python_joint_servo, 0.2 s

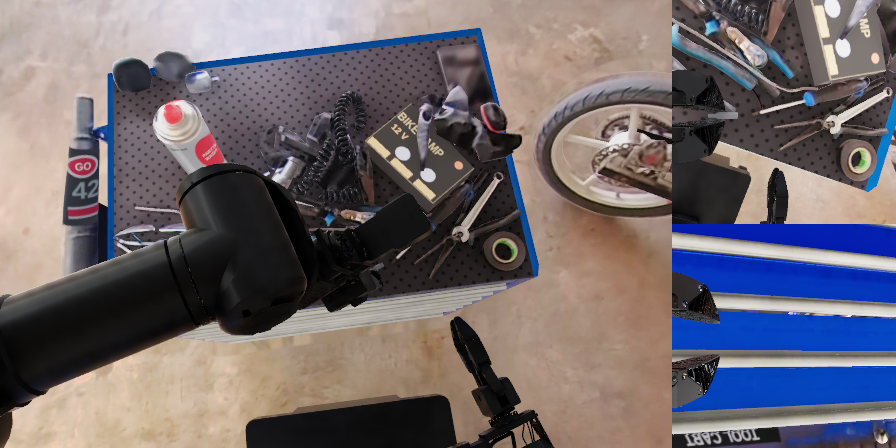R joints 38 -17 -2 -102 81 -13 -26, 340 -227 -153, 95 28 -9, 9 2 100, 32. L joints 68 160 78 -95 116 61 10, 425 -67 61, 13 -35 -93, -94 -35 0, 6. Camera 308 -14 761, 27 -2 -96, -13 -99 -2
right.servo_j([0.670, -0.298, -0.029, -1.781, 1.420, -0.230, -0.457])
right.gripper.move(0.032)
left.servo_j([1.185, 2.798, 1.354, -1.661, 2.021, 1.062, 0.181])
left.gripper.move(0.006)

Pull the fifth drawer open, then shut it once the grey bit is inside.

right.servo_j([0.568, -0.266, 0.085, -1.582, 1.423, -0.104, -0.502])
left.servo_j([1.175, 2.676, 1.354, -1.760, 1.974, 1.076, 0.146])
left.gripper.move(0.000)
